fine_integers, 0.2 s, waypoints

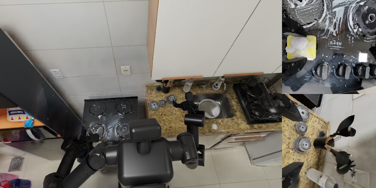R 482 -325 221, 78 23 -59, 28 -96 0, 103. L 196 372 19, 3 -34 -94, -100 -9 0, 54. Camera -188 19 1421, 52 -3 -85, -7 -100 -1
48161,-32474,22058,-26614,-3718,-13576,10300,19562,37199,1936,21324,-19433,3714,5384

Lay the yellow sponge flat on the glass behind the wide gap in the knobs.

48161,-32474,22058,-26614,-3718,-13576,10300,19615,37086,1936,21318,-19448,3726,8730
